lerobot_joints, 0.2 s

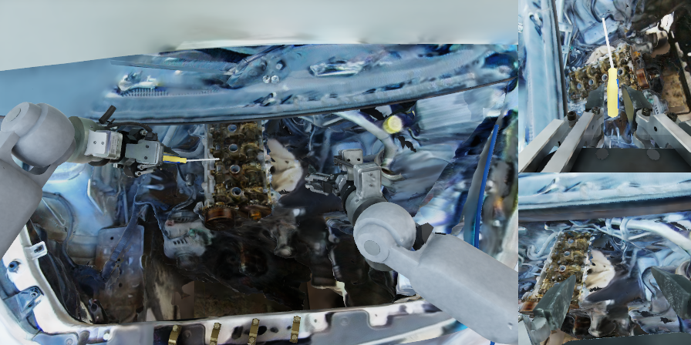R joints -80 -28 65 123 142 -22 43, 546 -219 1116, 81 12 -58, 14 -99 -1, 88. L joints 91 51 -73 -85 -68 1 61, 541 115 1180, 30 -55 -78, -87 18 -46, 21. Camera 49 -42 1960, 50 -2 -87, -7 -100 -1
{"right_j1.pos": -79.5, "right_j2.pos": -28.0, "right_j3.pos": 64.9, "right_j4.pos": 123.4, "right_j5.pos": 142.1, "right_j6.pos": -21.9, "right_j7.pos": 43.1, "right_grip.pos": 100, "left_j1.pos": 90.5, "left_j2.pos": 51.2, "left_j3.pos": -73.3, "left_j4.pos": -85.0, "left_j5.pos": -67.5, "left_j6.pos": 0.6, "left_j7.pos": 61.4, "left_grip.pos": 24}

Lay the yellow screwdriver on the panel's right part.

{"right_j1.pos": -79.5, "right_j2.pos": -28.0, "right_j3.pos": 64.9, "right_j4.pos": 123.4, "right_j5.pos": 142.1, "right_j6.pos": -21.9, "right_j7.pos": 43.1, "right_grip.pos": 100, "left_j1.pos": 86.2, "left_j2.pos": 47.9, "left_j3.pos": -73.0, "left_j4.pos": -98.6, "left_j5.pos": -67.5, "left_j6.pos": 4.9, "left_j7.pos": 55.3, "left_grip.pos": 4}
